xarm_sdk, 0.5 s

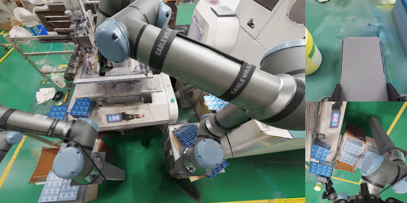R 293 141 646, -15 40 -91, -93 -36 0, 1. L 358 900 26, 57 -4 -82, -7 -100 0, 70. Camera -92 -32 998, 55 -6 -83, -7 -100 2
right.set_servo_cartesian([292.9, 141.3, 645.6, -179.7, 25.1, -68.5])
right.set_gripper_position(6)
left.set_servo_cartesian([357.7, 900.1, 26.2, 179.7, -34.9, -3.7])
left.set_gripper_position(677)

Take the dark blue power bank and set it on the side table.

right.set_servo_cartesian([292.9, 141.5, 645.4, -179.7, 25.1, -68.6])
right.set_gripper_position(0)
left.set_servo_cartesian([357.9, 900.5, 19.7, 179.7, -34.9, -3.6])
left.set_gripper_position(293)
